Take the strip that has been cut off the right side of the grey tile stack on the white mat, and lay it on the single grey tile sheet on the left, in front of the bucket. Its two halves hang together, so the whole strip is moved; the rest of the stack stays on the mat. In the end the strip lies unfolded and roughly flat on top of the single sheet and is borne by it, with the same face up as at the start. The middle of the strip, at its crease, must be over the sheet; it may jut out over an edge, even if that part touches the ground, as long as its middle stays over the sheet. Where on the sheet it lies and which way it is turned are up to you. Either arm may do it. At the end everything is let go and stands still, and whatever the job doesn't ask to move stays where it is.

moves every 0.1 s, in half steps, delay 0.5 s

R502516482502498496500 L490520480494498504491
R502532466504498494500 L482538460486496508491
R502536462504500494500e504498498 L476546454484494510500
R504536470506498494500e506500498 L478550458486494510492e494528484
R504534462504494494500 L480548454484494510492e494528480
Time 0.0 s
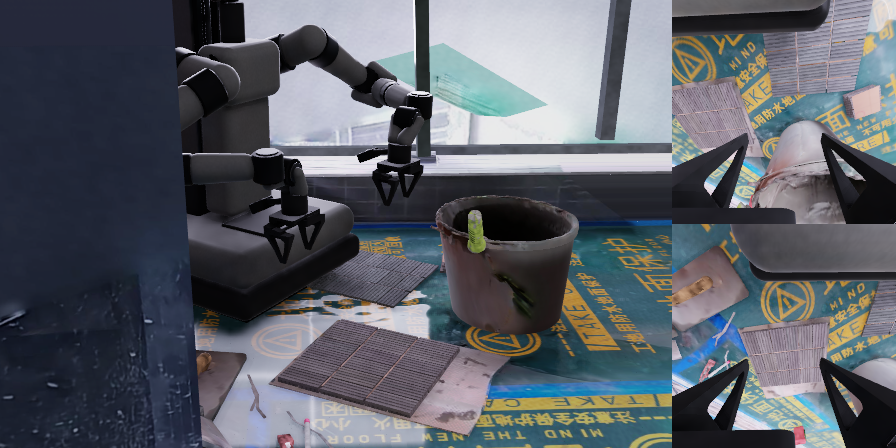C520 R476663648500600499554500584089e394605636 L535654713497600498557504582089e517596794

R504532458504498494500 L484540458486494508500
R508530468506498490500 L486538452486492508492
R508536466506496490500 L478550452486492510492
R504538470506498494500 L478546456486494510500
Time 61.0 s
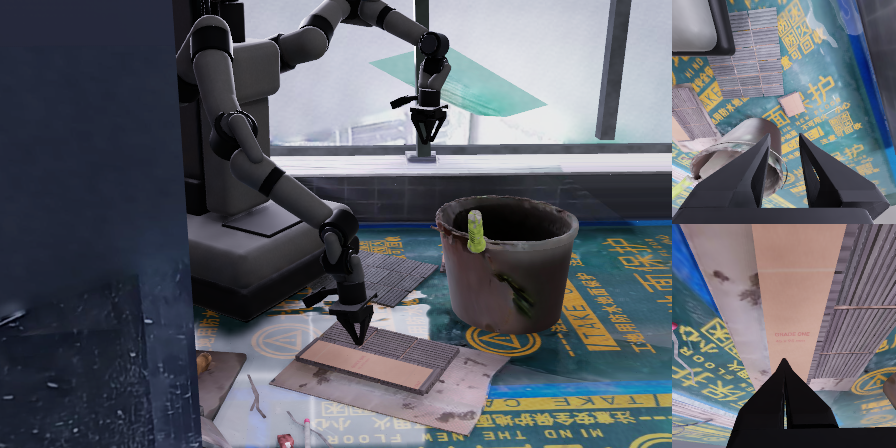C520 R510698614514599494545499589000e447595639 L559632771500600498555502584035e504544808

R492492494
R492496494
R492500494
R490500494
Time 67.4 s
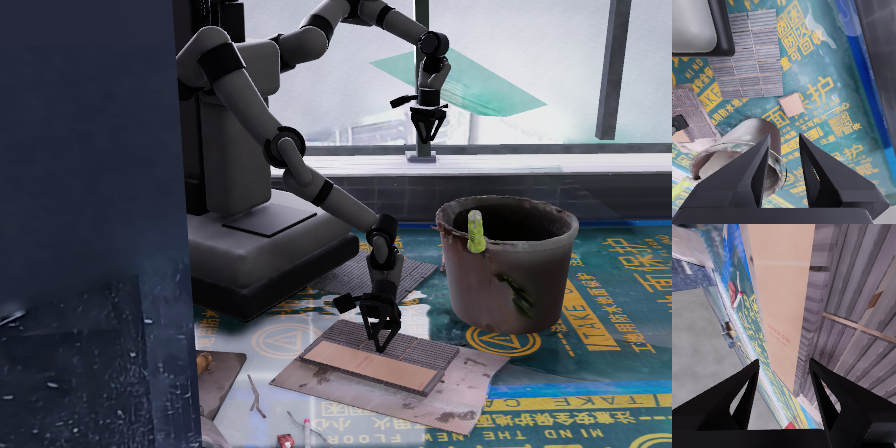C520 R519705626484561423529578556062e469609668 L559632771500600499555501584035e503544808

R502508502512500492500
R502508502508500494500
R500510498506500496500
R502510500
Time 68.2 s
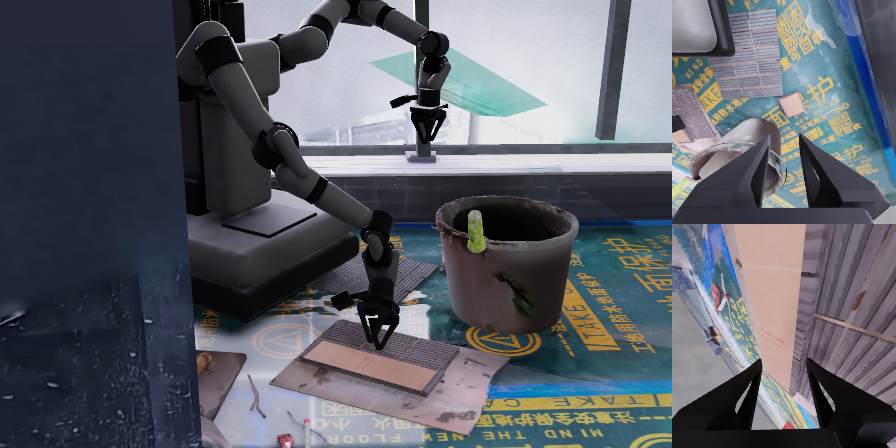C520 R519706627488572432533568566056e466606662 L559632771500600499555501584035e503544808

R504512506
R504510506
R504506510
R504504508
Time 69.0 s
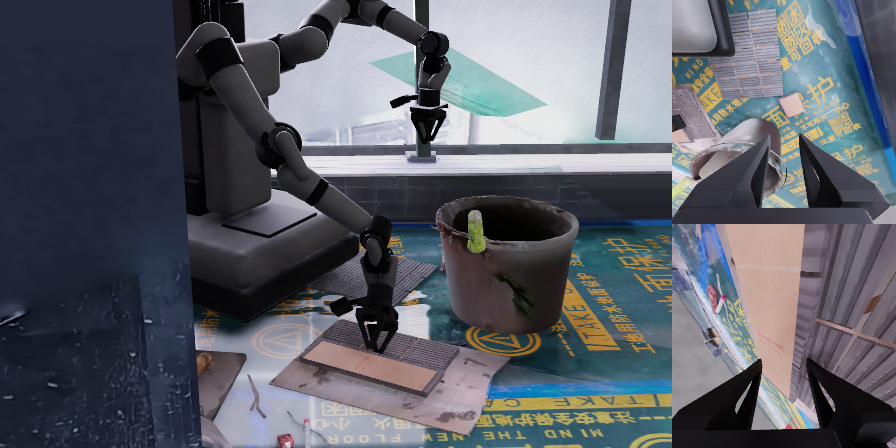C520 R518708625488572432534568566056e467607664 L559632771500600499555501584035e503544808

hold
hold
hold
hold
R498496496
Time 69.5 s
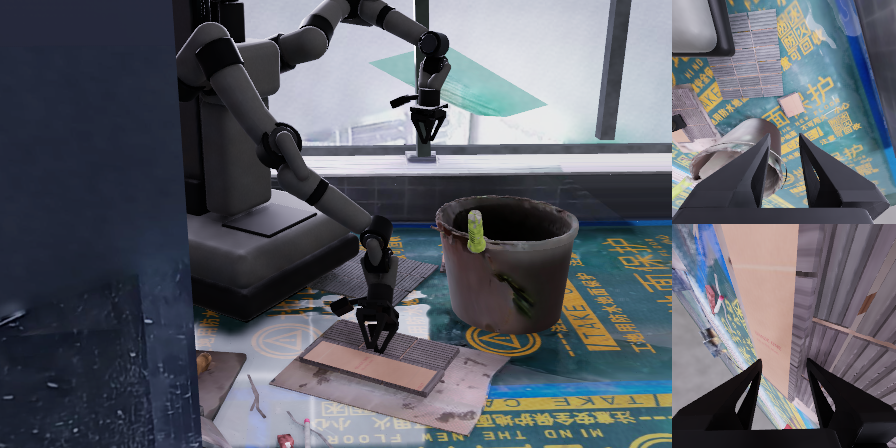C520 R519709625489573432534567566056e467607664 L559632771500600499555501584035e503544808

R496490490
R492492482
R488492472
R488494472
R490496478
R492496478
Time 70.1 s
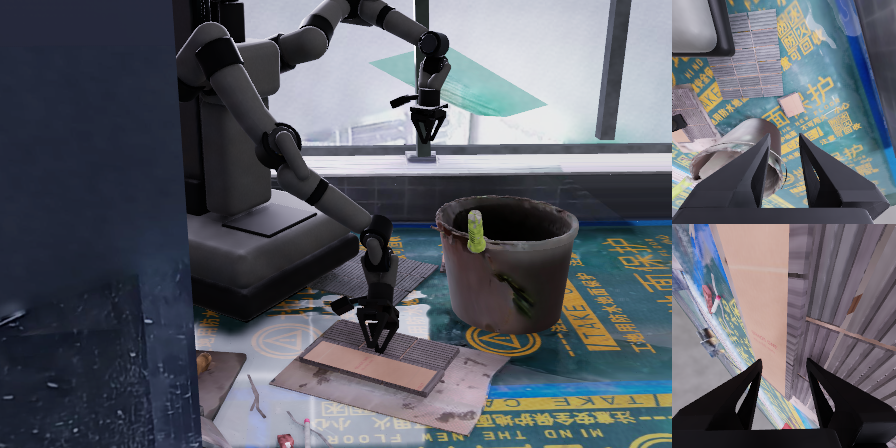C520 R519709627490574434534565568055e467607664 L559632771500600499555501584035e503544808

R488496474
R490496476
R488494474
R488496474
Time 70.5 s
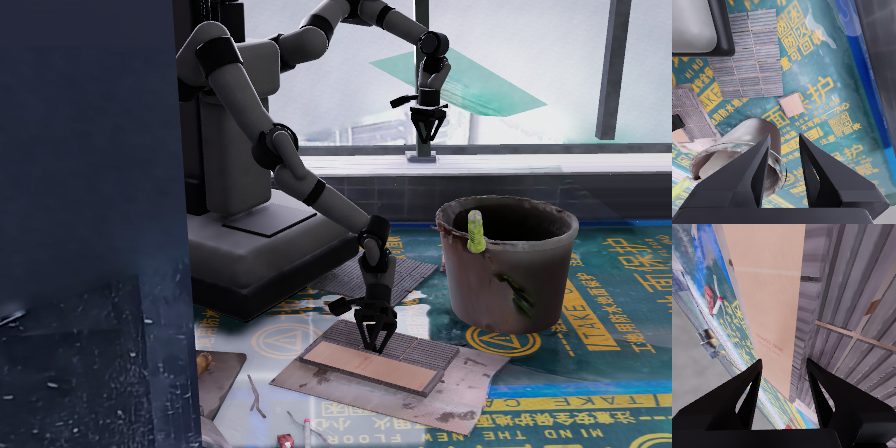C520 R518708625489574434534565567055e465606662 L559632771500600499555501584035e503544808

R486494472
R486496472
R486496470
R488496474
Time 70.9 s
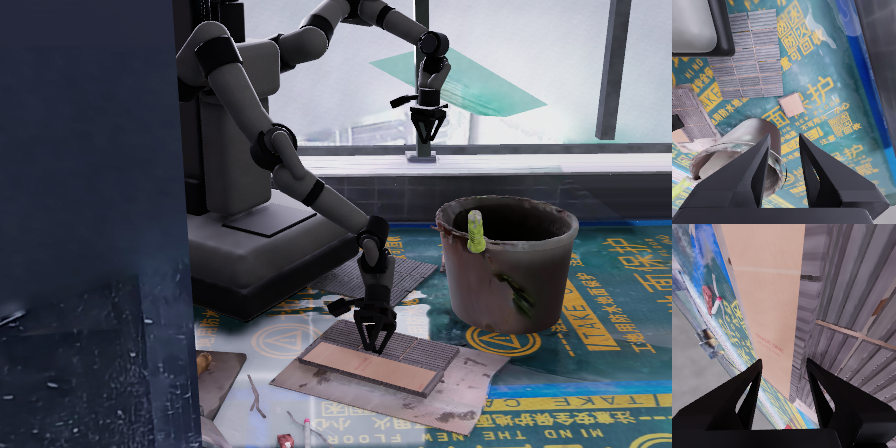C520 R517708624490575434534565568055e465606661 L559632771500600499555501584035e503544808

R488494478
R490494480
R490494480
R494494484
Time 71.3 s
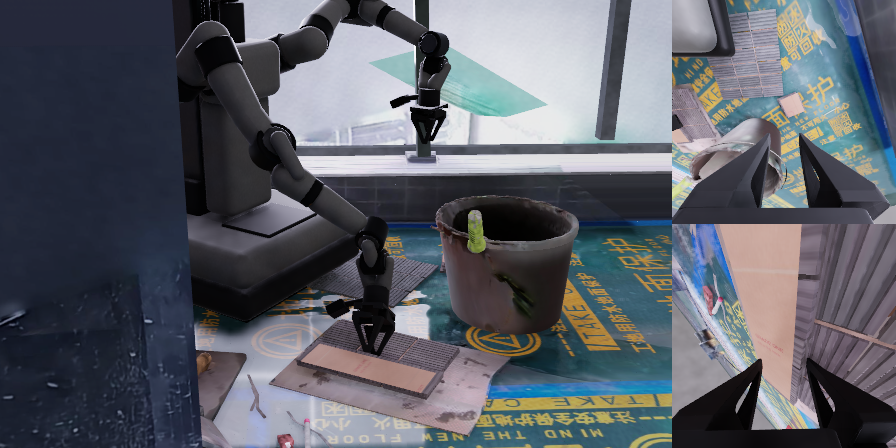C520 R517708622490575434534565568055e464606660 L559632771500600499555501584035e503544808

R494494484
R492496486
R494496488
R496498492
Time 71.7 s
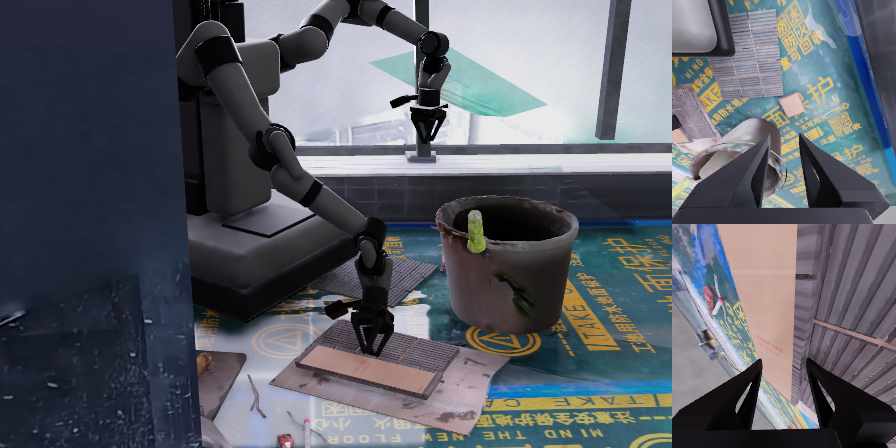C520 R516709621490575434534565568055e464606659 L559632771500600499555501584035e503544808

hold
hold
R504502506
R504502506
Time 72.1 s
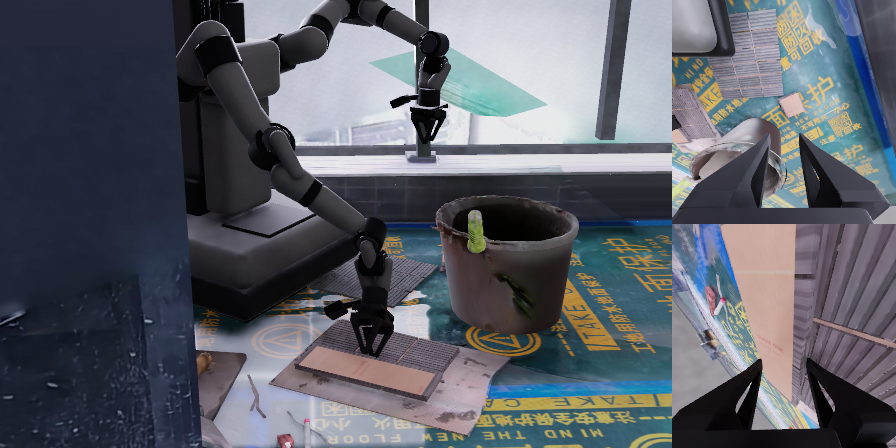C520 R516708620490574434534565568055e464606659 L559632771500600499555501584035e503544808

R502500504
hold
R502500504
R502502504
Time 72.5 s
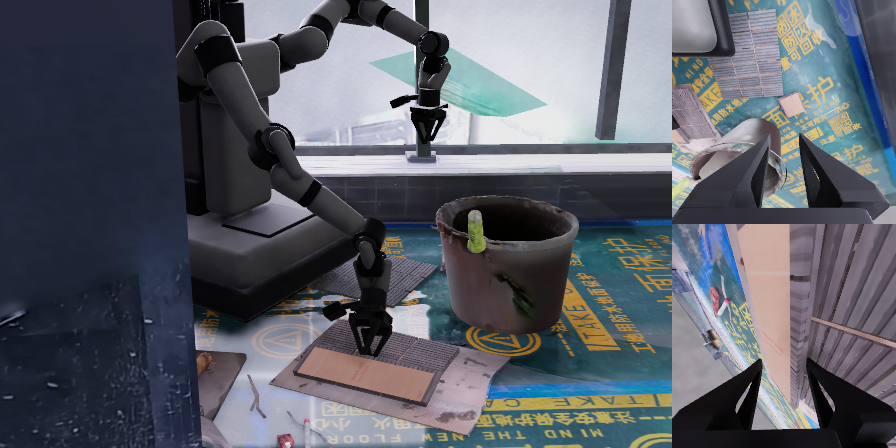C520 R515708618489573433534566566055e464606659 L559632771500600499555501584035e503544808

R500502504
hold
R504502506500500500494
R510504514500496500494
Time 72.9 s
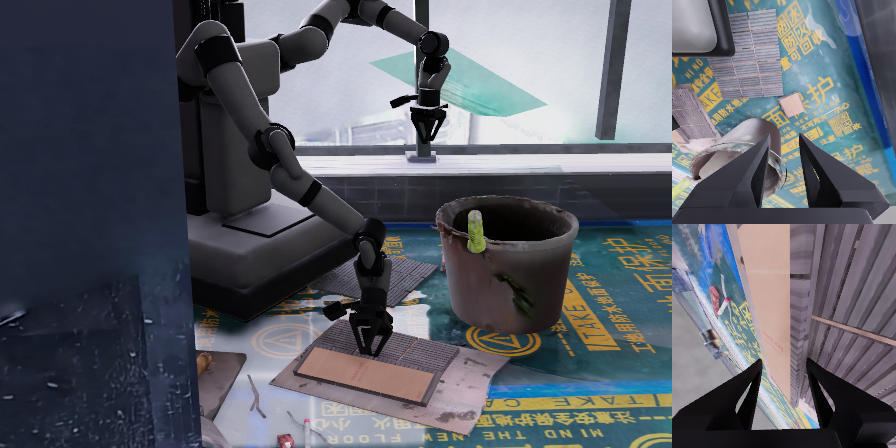C520 R515708618489573433534566566055e464606659 L559632771500600499555501584035e503544808

R510510514500496500490
R510512512502496500493
R508514512504496500491
R506514512502496500494
R502514510502496500493
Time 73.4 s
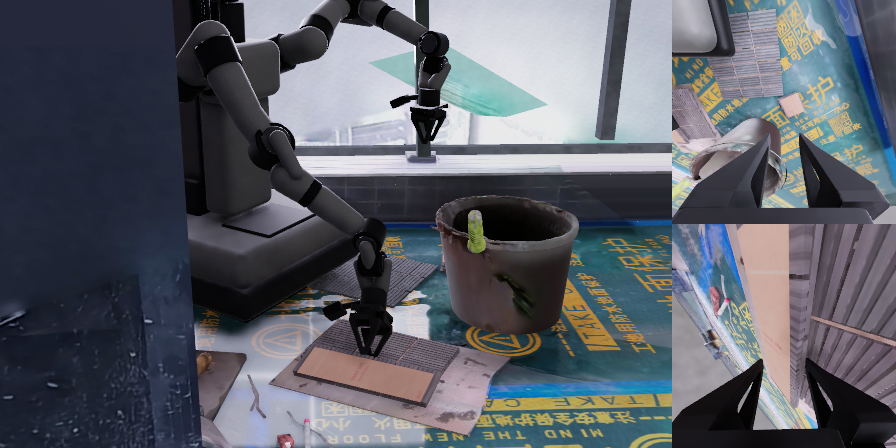C520 R515708618489573432534567566051e464606659 L559632771500600499555501584035e503544808

R498516508
R496510500
R496506498
R496506498
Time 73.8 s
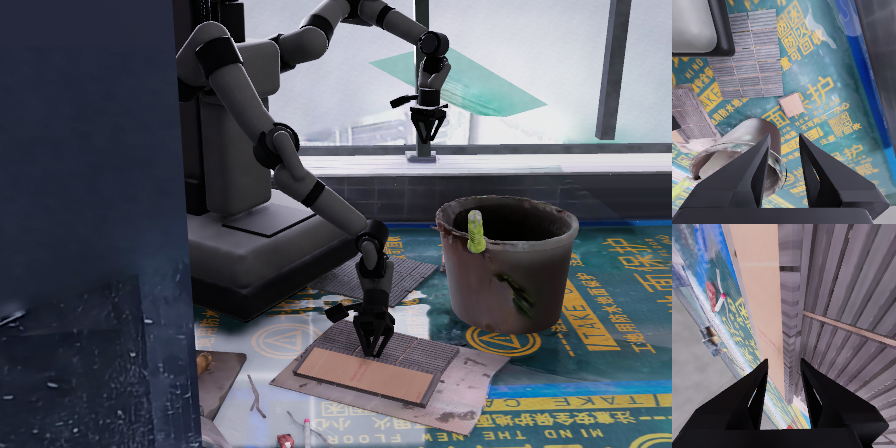C520 R517709619491572431532567566037e466606662 L559632771500600499555501584035e503544808

R494506496
R492506496
R494504496
R494504496
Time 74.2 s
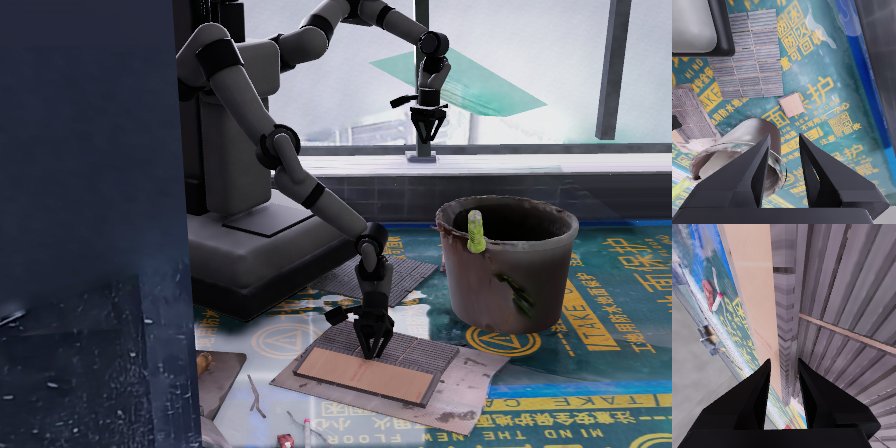C520 R517710619492572431532567567034e467607663 L559632771500600499555501584035e503544808

R494504496
R494504496
R494504498
R494504498
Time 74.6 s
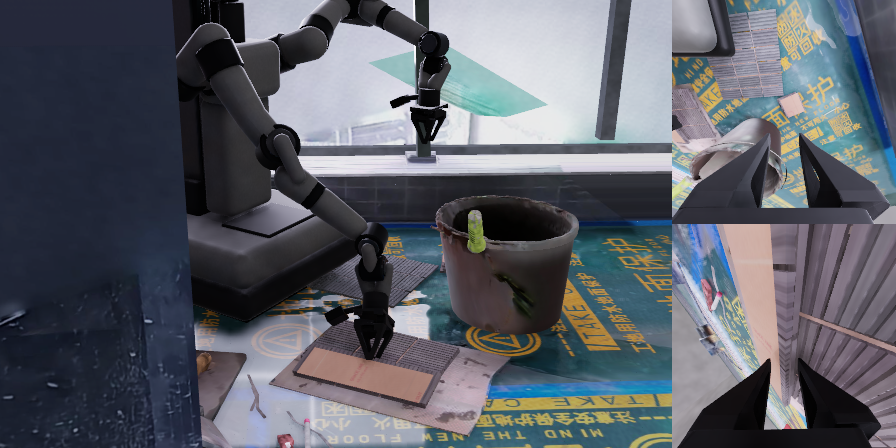C520 R517710619492573432532567567033e467607663 L559632771500600499555501584035e503544808

R494504496
R496504498
R494504498
R494504500
R496504500
R496504498
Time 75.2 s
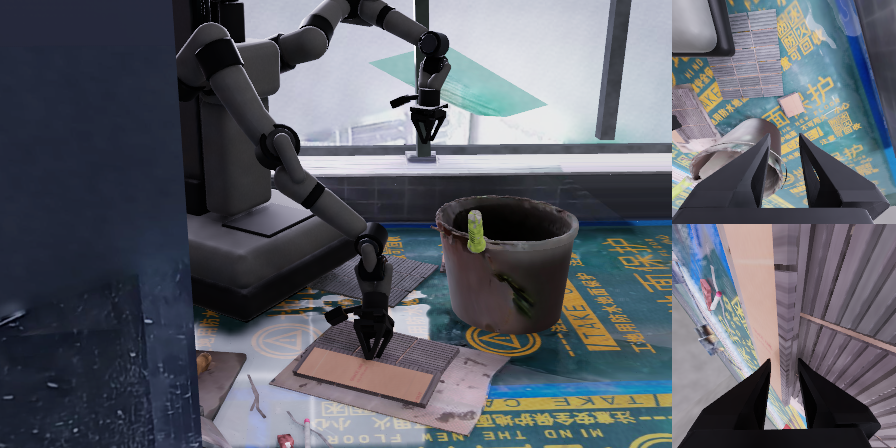C520 R517710619492573432531566568033e467607663 L559632771500600499555501584035e503544808

R496504500
R496504502
R494504502
R496504500
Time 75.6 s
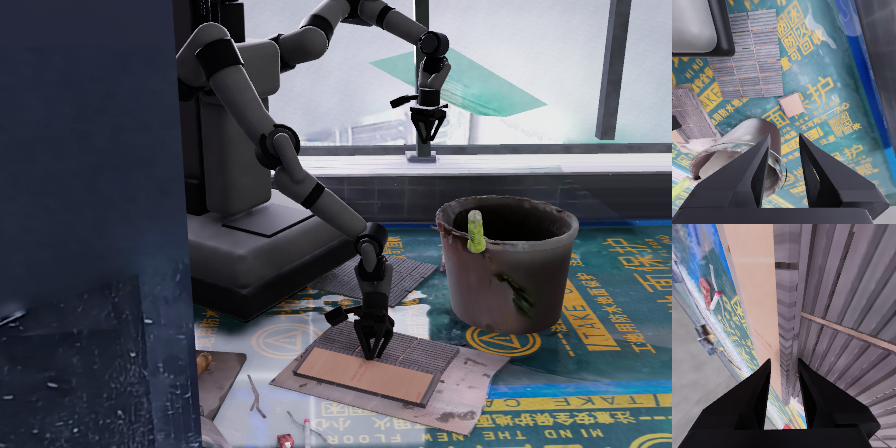C520 R517711619492573432532566568033e467607663 L559632771500600499555501584035e503544808

R496504500
R496506502500500502493
R496506502500500502493
R498506504502500500493
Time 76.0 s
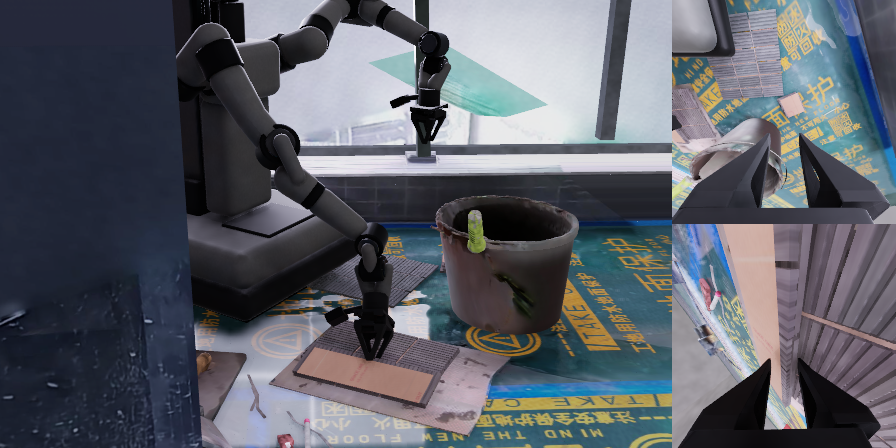C520 R517711618493573432531566568033e467607663 L559632771500600499555501584035e503544808

R498504502
R498502502500502502495
R498502502
R500502504500500502494
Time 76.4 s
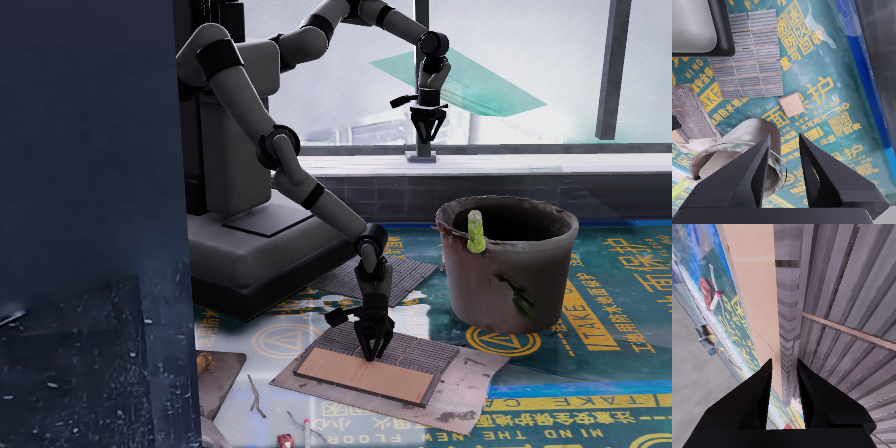C520 R517711618493573432532566568028e467608663 L559632771500600499555501584035e503544808

R500500504500500500494
R500500504500500500492
R502498502
R504494502504502498490
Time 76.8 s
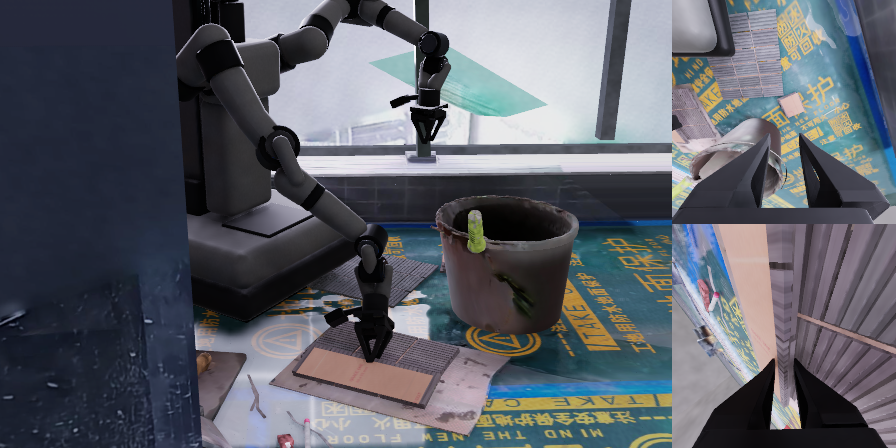C520 R517711618492573432532566568023e467608663 L559632771500600499555501584035e503544808

R506492502
R506490500506500498490
R510486502506498496490
R512486504506500496490
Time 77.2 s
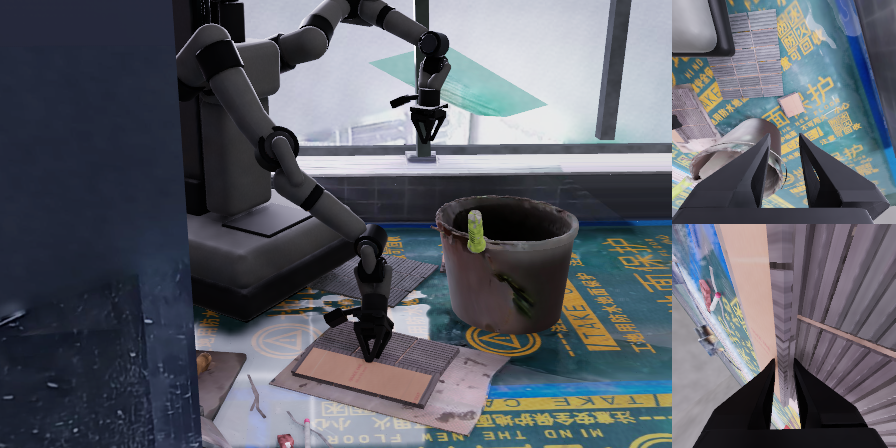C520 R516711618492573432531567568022e466608663 L559632771500600499555501584035e503544808

R516486508506500496490e504482496
R516488510e508484500
R518490510504500494490
R520492510
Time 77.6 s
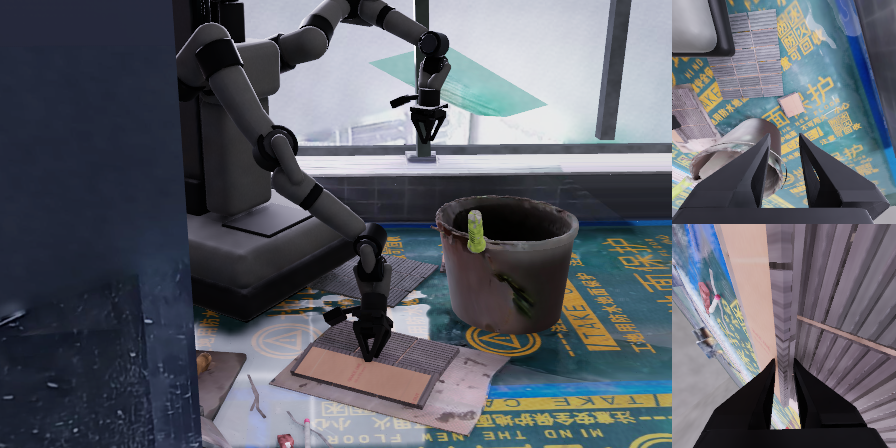C520 R516711618492575434532564569022e465607662 L559632771500600499555501584035e503544808

R522492512
R518492510
R518494508
R518494508e510494508
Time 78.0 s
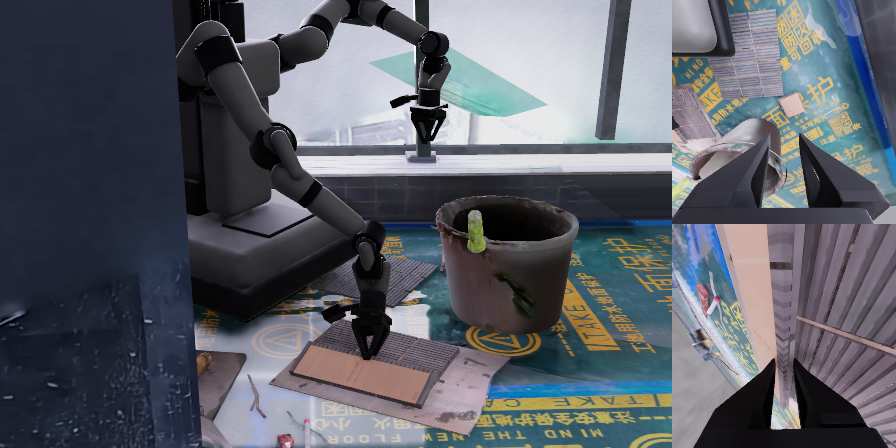C520 R515710619492577437532562571022e464606660 L559632771500600499555501584035e503544808

R520494510
R520492508
R518494508
R516496508
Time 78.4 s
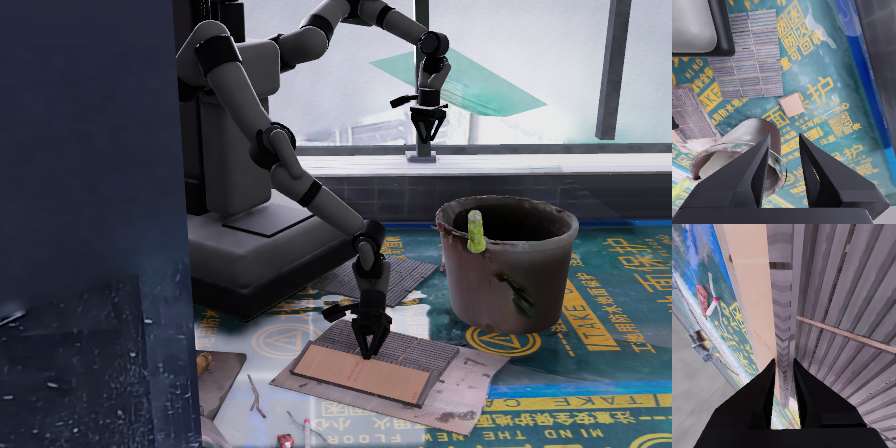C520 R515710619492577437533562571022e464605659 L559632771500600499555501584035e503544808

R514496508
R510496506
R504498504
hold
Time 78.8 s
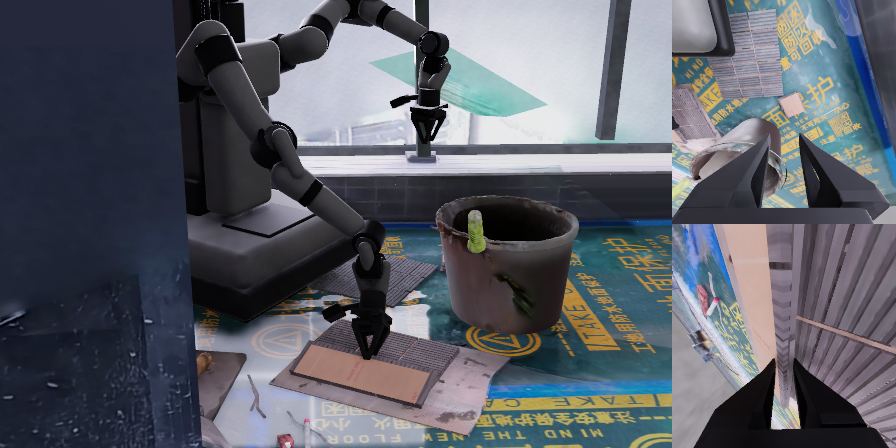C520 R515710619492577437533562571022e465605660 L559632771500600499555501584035e503544808

hold
R496500496
R498500498
hold
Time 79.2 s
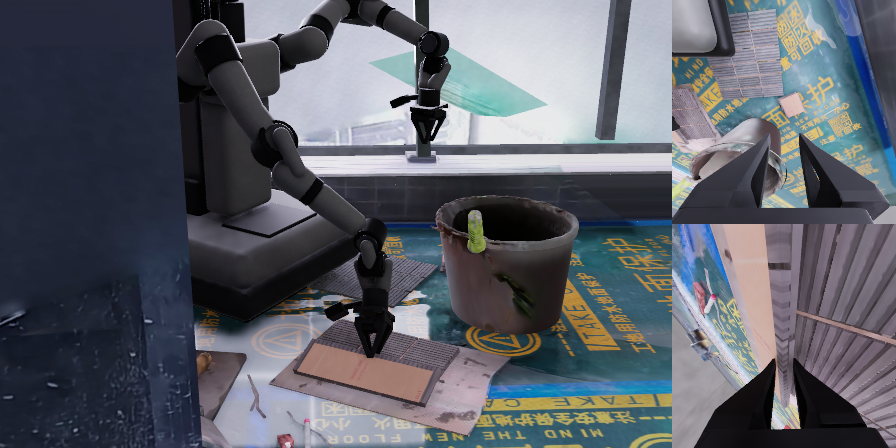C520 R517709620493578437534561572021e465605660 L559632771500600499555501584035e503544808

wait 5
R498502500496500502490
R500504502494500504490
R502504506494498504505
R502506510494498504500
R500506506492500504514
R500506508494498504500
R494504504496498504500
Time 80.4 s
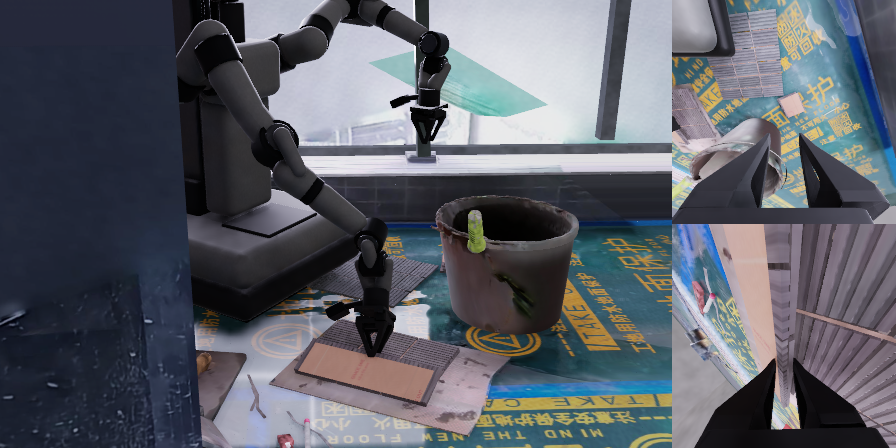C520 R518709621493577437534561571021e466605661 L559632771500600499555501584035e503544808

R488502494496500504495
R488500488
R488502486e490510492
R486502486498500504504e488510490
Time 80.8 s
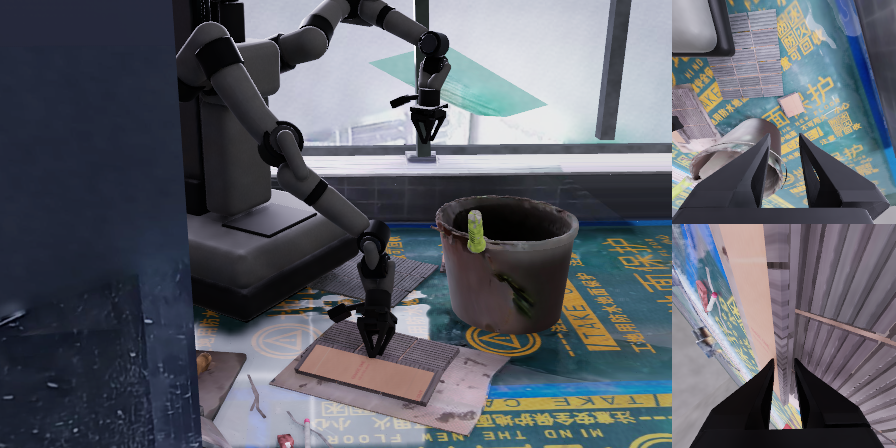C520 R519710622492575434533564569029e468606664 L559632771500600499555501584035e503544808

R486502486498500504505
R484502484
R486502486
R486504488
